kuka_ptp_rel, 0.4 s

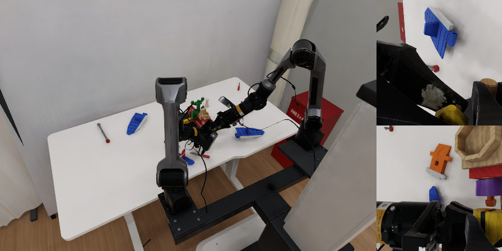R joints 41 106 -33 -34 -31 84, 239 -3 118, 30 69 -66, 4 -70 -72, 26. L joints -27 126 -37 64 -55 84, 228 5 77, 5 -86 -50, -4 50 -87, 14. Camera -392 449 840, 66 -33 -68, -45 -89 0

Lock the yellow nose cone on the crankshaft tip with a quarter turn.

R: PTP_REL {A1 -0.39, A2 0.17, A3 -0.17, A4 -0.55, A5 -0.06, A6 0.23}
R: GRIP(14.3)
L: GRIP(3.2)
